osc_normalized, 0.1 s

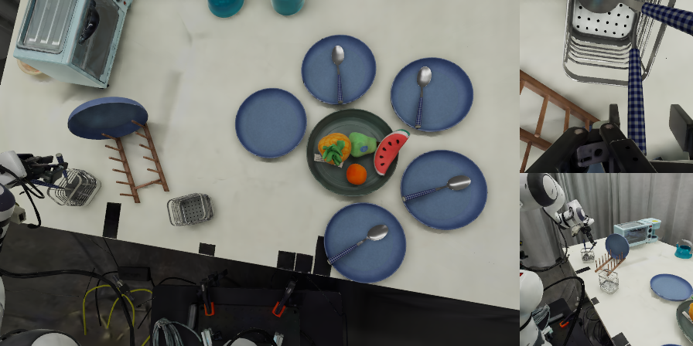R 572 500 140, 33 -6 -94, 41 91 8, 46. Camera 421 -205 926, 13 15 -98, -2 -99 -15

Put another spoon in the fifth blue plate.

[0.003, -0.001, -0.011, 0.000, 0.000, 0.000, 0.00]
